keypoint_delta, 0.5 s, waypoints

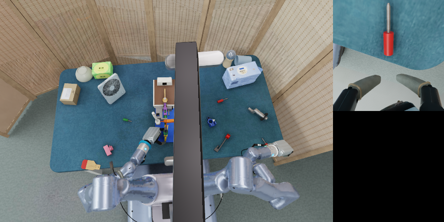R 610 1208 241, 6 99 -12, 89 1 45, 22, tips 3 76 130, 5 122 137, -7 87 84, -25 86 81, -44 91 80. L -14 1219 317, 69 71 -10, 15 -1 99, 34, tips -1 65 136, 1 123 144, 11 83 87, 29 84 82, 48 90 80. Camera 1253, 0 93 37, 100 1 0

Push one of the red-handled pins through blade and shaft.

R500500500496500498504500502t500500500i500499500r500500500 L500496500494500466504499534t500500500i500500500m500500500
